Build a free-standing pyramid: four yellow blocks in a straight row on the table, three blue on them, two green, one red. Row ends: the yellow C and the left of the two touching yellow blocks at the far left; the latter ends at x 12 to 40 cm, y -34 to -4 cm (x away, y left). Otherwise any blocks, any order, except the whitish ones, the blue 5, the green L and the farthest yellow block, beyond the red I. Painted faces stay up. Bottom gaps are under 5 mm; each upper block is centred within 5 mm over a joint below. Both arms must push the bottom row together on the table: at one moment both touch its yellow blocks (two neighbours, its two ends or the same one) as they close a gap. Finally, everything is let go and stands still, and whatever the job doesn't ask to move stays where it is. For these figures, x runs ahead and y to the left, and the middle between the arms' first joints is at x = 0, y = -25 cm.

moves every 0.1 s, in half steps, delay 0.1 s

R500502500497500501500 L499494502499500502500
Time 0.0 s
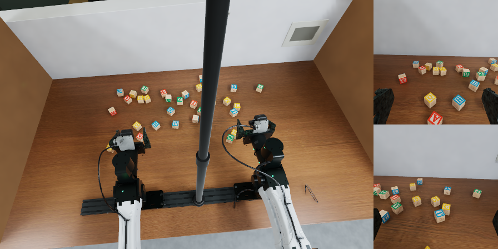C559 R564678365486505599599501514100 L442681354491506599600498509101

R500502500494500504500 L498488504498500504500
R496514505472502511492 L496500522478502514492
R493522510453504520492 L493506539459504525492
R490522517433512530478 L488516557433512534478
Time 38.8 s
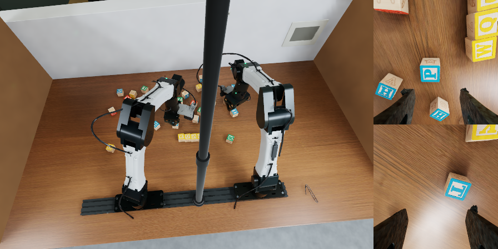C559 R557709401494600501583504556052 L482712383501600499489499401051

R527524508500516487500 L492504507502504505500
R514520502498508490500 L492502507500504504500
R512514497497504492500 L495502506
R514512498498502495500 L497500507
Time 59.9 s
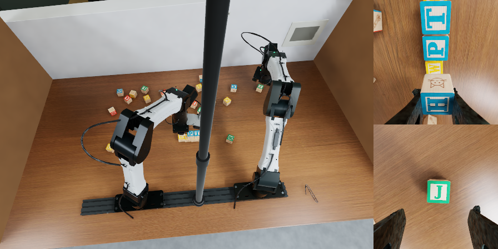C559 R601711441516593533589501455056 L490707365499600500506500400029

R508554506498506504500 L501540503
R504550491492504503500 L494538490492498503490
R504530487492502503500 L490528484491498505490
R503520488 L490526484492498503490
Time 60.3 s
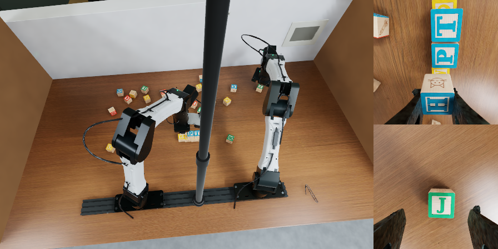C559 R601715443516593534588502453056 L492708368501600503506503400029

R503518488 L492526485492498503490
R503518488 L490526484491498505490
R505524489 L493526486494498504490
R504530491 L497522492
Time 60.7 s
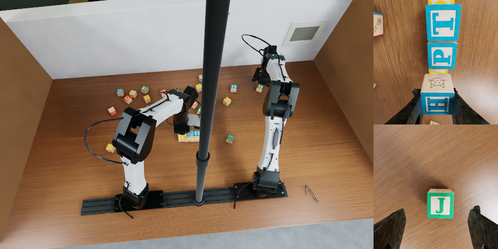C559 R602715443516593534588502453056 L491711366499600500506500400029

R503544495 L504526495
R503558499 L510534498
R502556496 L507532495
R501548494494500499500 L505524494
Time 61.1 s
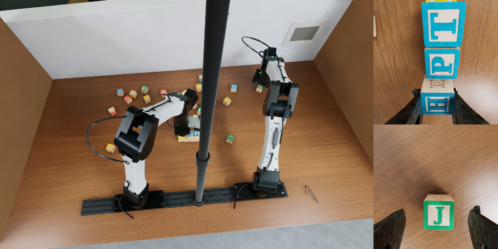C559 R603721444516593534588502453056 L492716367499600500506500400029

R499528493 L503512495
R499516493 L504506497
R499512493 L503504495
R497512492 L503504495
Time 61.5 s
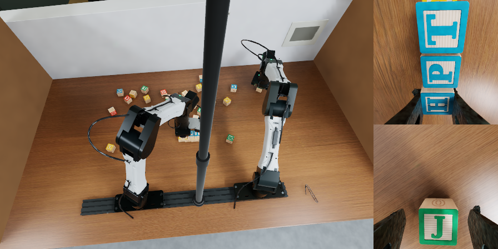C559 R603723444516593533588502453056 L492717366499600500506500400029

R497510492497500501490 L502504496
R497510492497500501490 L502504496
R498506495497500501495
hold
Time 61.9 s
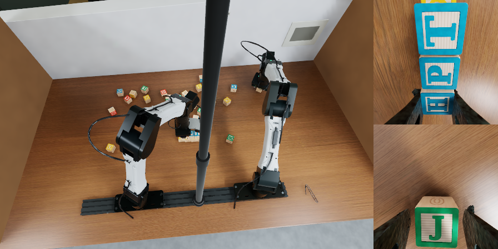C559 R602725443516594532588501453047 L492717366499600500506500400029

hold
hold
R499498502500500500465
R500498500500500500465
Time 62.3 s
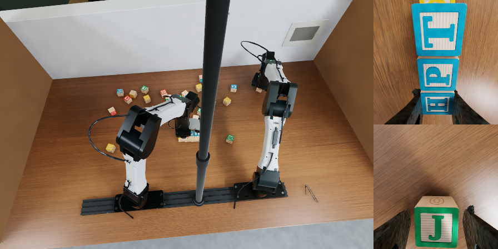C559 R602725443516594532588501453030 L492717366499600500507500400029

R500498500500500500484
R500498500500500500484
R500498500500500500484
R497458505507500499490 L500500500500500500514
R497416510512498497490
